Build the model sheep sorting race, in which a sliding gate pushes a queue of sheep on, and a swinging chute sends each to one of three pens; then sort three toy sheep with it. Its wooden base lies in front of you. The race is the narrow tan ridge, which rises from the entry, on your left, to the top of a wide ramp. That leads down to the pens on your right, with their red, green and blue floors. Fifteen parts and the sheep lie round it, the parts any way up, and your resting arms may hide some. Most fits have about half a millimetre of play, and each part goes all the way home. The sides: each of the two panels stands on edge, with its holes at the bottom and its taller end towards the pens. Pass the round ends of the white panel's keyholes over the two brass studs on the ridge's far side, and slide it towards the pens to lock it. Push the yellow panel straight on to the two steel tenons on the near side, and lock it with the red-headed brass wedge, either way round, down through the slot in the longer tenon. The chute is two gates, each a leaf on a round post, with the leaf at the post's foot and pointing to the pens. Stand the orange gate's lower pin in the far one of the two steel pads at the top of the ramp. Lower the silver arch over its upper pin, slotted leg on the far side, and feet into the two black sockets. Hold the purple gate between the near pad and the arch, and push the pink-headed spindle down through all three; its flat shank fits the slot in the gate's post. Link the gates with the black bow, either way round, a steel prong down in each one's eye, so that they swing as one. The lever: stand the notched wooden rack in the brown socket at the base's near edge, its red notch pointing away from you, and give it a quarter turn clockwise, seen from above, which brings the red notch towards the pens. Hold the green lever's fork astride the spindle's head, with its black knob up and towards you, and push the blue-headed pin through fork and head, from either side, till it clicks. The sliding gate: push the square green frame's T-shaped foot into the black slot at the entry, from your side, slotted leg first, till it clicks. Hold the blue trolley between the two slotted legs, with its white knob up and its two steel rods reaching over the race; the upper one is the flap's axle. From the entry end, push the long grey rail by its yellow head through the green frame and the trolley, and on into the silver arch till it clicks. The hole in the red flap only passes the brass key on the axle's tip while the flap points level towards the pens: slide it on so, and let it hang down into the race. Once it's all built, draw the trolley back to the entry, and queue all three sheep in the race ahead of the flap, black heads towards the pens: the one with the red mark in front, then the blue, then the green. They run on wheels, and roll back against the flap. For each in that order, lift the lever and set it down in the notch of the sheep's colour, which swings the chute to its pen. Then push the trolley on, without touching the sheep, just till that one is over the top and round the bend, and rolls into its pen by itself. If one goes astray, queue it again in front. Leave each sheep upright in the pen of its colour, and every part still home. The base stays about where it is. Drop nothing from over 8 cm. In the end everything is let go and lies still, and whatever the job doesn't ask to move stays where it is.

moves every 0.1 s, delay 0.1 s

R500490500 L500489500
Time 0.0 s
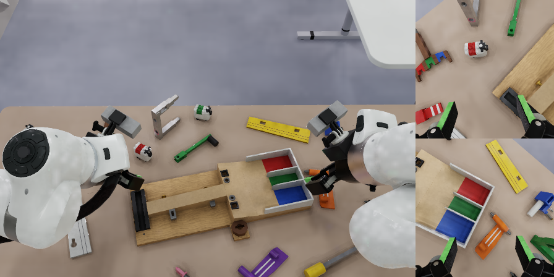C551 R560683369480586548575482563088e614577244 L450690371518586547588508452087e407577246

R500481500 L500478499
R502463498499504501500 L497458496499497500500
R504453496498506501500 L495447494498494499500
R508445493497511502500 L492439491497491500500
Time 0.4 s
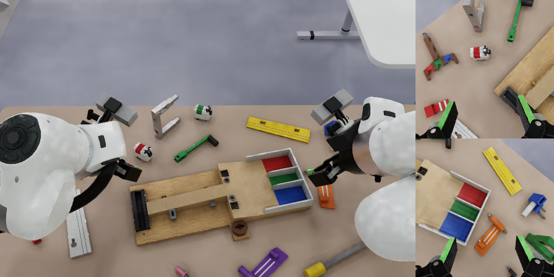C551 R560669368481586548578483560088e616578237 L449675370517586548590507456087e405578237

R510444492496516503500 L491440488497489500500
R514446489495521503500 L488441485496485499500
R515446488494525504500 L486442483495482498500
R517450486493527504500 L485445482495481499500
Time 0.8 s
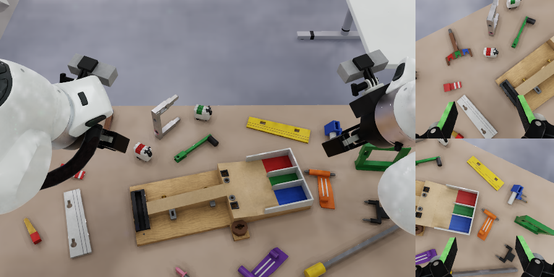C551 R565649365489588547592491539088e616581225 L445653365510588546596503473087e403581223

R518455486493528505500 L486447482495481499500
R514469489495522504500 L488461485496484499500
R510479493496515502500 L489471489496488499500
R503492496498507501500 L495489495498494500500
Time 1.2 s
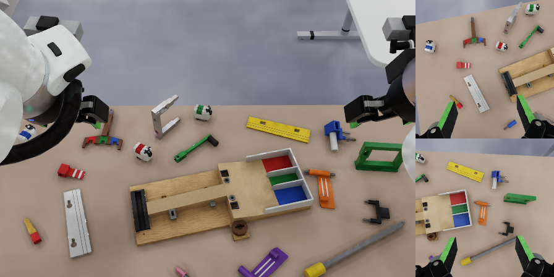C551 R571633360499591542600499505088e612583219 L440633359501591542600500498087e406584216

R501496500 L499496499
L501502500
hold
hold
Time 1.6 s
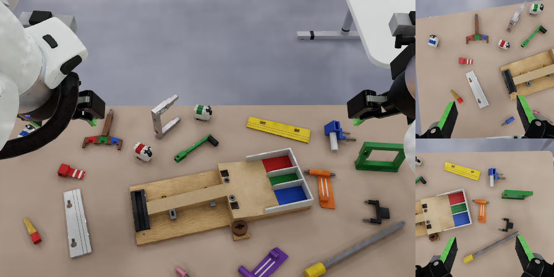C551 R572631359500591541600500501088e611583219 L439631358500591540600500501087e407584216

hold
L497511500497497499500
L494523498494495499500
L490543496491494499493
L489554495490493498493
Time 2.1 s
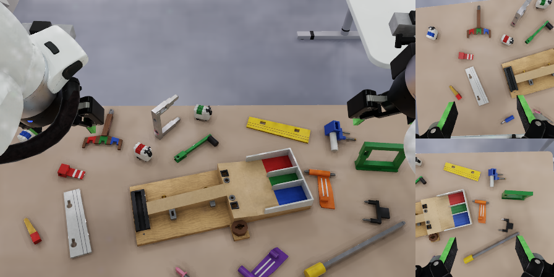C551 R572631359500591541600500501088e611583219 L437641357498594533600499507086e408583218

L486564494490493498487
L486565495491493498492
L485565494491492498487
L486564494491492498493
